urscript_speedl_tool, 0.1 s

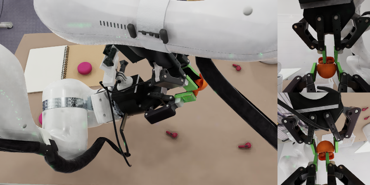R 68 416 351, 59 80 -14, 26 -2 97, 21. L 73 444 361, 88 -45 -14, -16 -1 -99, 49. Camera 694, -6 78 62, 100 8 0

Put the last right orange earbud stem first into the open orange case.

speedl(in_tool([-0.061, 0.013, -0.044, 0.01, 0.49, 0.01]), a=5) # right
rq_move(159) # right
speedl(in_tool([0.008, -0.003, 0.000, -0.01, -0.05, 0.01]), a=5) # left
rq_move(227) # left
